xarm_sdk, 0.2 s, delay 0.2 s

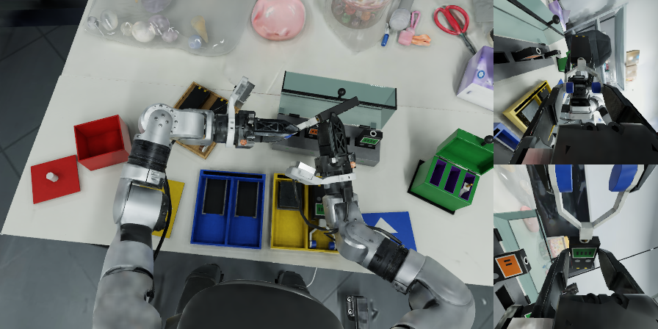R 387 -87 173, 91 27 30, -26 -18 95, 40. L 351 -18 177, 16 -98 -15, -25 -18 95, 54. Camera 94 17 692, 34 5 -94, 15 -99 0
right.set_servo_cartesian([387.1, -87.3, 172.8, 72.3, -5.4, 108.4])
right.set_gripper_position(396)
left.set_servo_cartesian([350.9, -17.7, 177.2, 98.8, -16.0, 6.6])
left.set_gripper_position(534)

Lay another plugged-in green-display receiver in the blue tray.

right.set_servo_cartesian([387.1, -86.3, 172.5, 72.4, -5.6, 108.7])
right.set_gripper_position(291)
left.set_servo_cartesian([354.2, -20.9, 176.6, 98.9, -16.0, 6.8])
left.set_gripper_position(432)
